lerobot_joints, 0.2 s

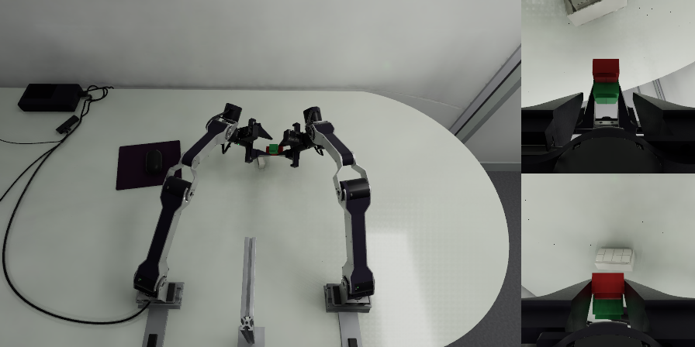R joints 11 135 107 -38 -35 -72, 505 -88 100, 22 62 -75, -97 6 -23, 31. L joints -21 146 125 -34 49 63, 504 -45 125, 8 -84 -54, 97 -5 23, 62. Camera -163 -13 1029, 52 0 -85, 2 -100 1
{"right_j1.pos": 10.6, "right_j2.pos": 134.6, "right_j3.pos": 106.7, "right_j4.pos": -37.6, "right_j5.pos": -35.0, "right_j6.pos": -72.0, "right_grip.pos": 36, "left_j1.pos": -21.0, "left_j2.pos": 146.5, "left_j3.pos": 125.4, "left_j4.pos": -34.0, "left_j5.pos": 48.9, "left_j6.pos": 63.3, "left_grip.pos": 71}

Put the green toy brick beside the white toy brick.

{"right_j1.pos": 10.6, "right_j2.pos": 134.6, "right_j3.pos": 106.7, "right_j4.pos": -37.6, "right_j5.pos": -35.0, "right_j6.pos": -72.0, "right_grip.pos": 16, "left_j1.pos": -21.7, "left_j2.pos": 147.9, "left_j3.pos": 125.5, "left_j4.pos": -31.3, "left_j5.pos": 49.6, "left_j6.pos": 61.8, "left_grip.pos": 66}
